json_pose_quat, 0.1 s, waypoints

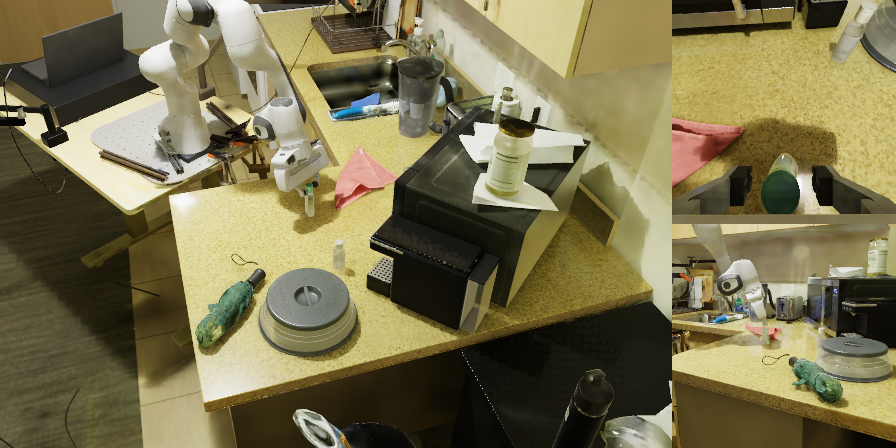R 575 25 103, 35 2 -94, 4 -100 -1, 47. Camera 1673 -1083 1240, -51 58 -64, 75 67 0
{"arm": {"position": [0.575, 0.025, 0.103], "rotation": [0.006, -0.984, -0.018, -0.175], "gripper": 0.047}}

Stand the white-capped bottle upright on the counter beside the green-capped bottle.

{"arm": {"position": [0.575, 0.025, 0.133], "rotation": [0.004, -0.984, -0.011, -0.175], "gripper": 0.048}}
